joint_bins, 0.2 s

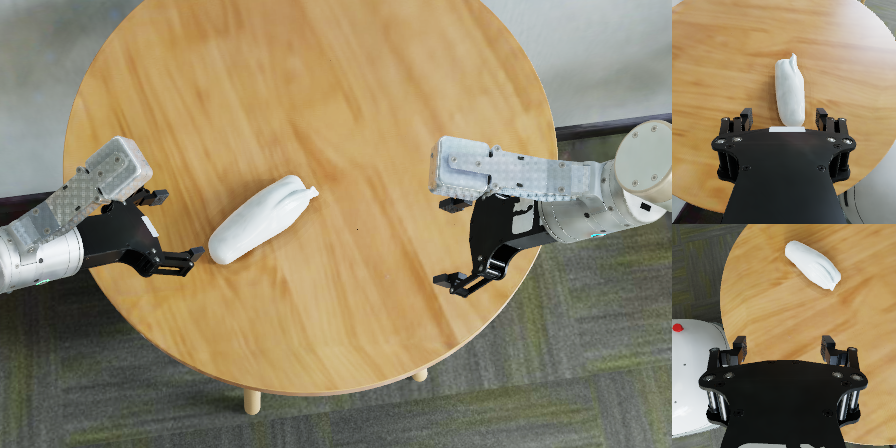R joints 60 43 -61 -89 21 39 59, 469 -95 181, 12 58 -81, 98 -19 1, 69. L joints -42 47 50 -73 -29 20 -48, 531 186 111, 35 -62 -70, -88 -48 -1, 68. Camera 178 40 1056, 34 -3 -94, -8 -100 0

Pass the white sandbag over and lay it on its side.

done
